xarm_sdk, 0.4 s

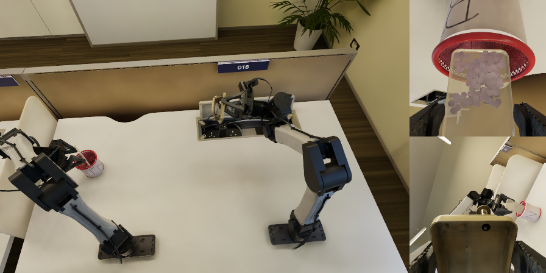R 384 -69 321, 15 98 13, 34 7 -94, 52. L 324 498 140, 36 -51 -78, 79 61 -3, 54. Camera -153 32 969, 53 -3 -84, -8 -100 -1
right.set_servo_cartesian([383.7, -68.9, 321.5, -82.2, -18.8, -11.0])
right.set_gripper_position(541)
left.set_servo_cartesian([323.8, 498.3, 140.4, -177.8, 38.5, 128.8])
left.set_gripper_position(567)

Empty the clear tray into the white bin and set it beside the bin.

right.set_servo_cartesian([383.5, -68.7, 321.6, -82.2, -18.8, -11.0])
right.set_gripper_position(110)
left.set_servo_cartesian([324.6, 501.0, 135.9, -179.5, 56.1, 132.2])
left.set_gripper_position(513)
